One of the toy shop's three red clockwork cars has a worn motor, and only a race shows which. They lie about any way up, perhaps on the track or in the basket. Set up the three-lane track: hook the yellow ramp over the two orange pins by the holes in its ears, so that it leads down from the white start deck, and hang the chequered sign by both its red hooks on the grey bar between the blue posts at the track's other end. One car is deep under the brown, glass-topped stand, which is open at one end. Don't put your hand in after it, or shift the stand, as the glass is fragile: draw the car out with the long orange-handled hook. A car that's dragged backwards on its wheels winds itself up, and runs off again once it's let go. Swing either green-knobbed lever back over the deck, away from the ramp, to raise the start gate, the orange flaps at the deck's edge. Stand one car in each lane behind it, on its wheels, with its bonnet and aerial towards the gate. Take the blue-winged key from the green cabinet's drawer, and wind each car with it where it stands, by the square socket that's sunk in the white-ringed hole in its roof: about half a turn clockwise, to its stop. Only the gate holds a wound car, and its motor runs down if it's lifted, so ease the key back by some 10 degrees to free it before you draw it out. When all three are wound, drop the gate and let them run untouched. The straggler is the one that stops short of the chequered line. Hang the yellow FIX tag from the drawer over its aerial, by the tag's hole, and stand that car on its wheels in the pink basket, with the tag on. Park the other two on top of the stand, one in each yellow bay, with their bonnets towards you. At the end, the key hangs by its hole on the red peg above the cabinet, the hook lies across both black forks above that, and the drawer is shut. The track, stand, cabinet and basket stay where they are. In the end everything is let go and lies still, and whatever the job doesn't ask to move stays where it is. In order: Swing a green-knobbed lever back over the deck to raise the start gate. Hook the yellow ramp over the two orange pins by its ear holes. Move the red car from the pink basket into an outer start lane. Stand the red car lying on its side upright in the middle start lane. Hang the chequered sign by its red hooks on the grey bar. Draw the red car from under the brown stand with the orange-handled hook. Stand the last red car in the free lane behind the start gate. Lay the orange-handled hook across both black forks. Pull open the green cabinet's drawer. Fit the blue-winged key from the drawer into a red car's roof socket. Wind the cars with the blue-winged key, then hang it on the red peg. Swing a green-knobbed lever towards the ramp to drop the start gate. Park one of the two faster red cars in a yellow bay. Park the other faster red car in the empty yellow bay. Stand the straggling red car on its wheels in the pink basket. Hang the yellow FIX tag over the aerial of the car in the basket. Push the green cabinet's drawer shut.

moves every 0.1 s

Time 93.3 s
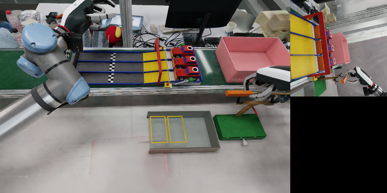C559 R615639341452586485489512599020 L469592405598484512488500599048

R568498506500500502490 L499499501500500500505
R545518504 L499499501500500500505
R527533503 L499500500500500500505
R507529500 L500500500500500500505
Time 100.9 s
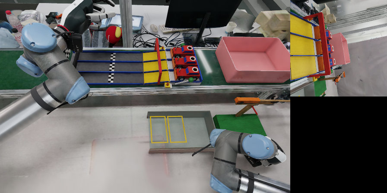C559 R638703293476594525597524504021 L469592405598484512488500599049

R501500470
R501500469
R501500470
R501500470
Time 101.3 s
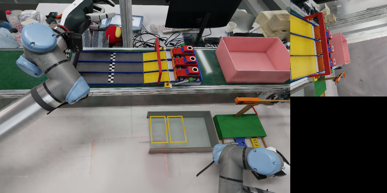C559 R638703283476594525597524504021 L469592405598484512488500599049

R501500475
R501500479
R500500488
R500500494
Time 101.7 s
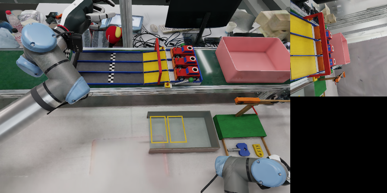C559 R639703275476594525597524504021 L469592405598484512488500599049

hold
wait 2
R500500500500500500531
R500500500500500500531
R500500500500500500520
